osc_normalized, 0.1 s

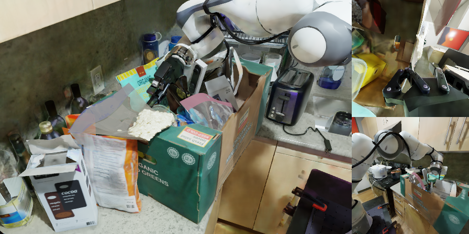R 647 80 332, -13 96 -24, -29 19 94, 58. Camera 216 569 720, 47 -67 -57, -82 -57 0

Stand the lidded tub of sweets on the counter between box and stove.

[0.004, -0.058, 0.008, -0.094, -0.008, -0.062, -0.33]
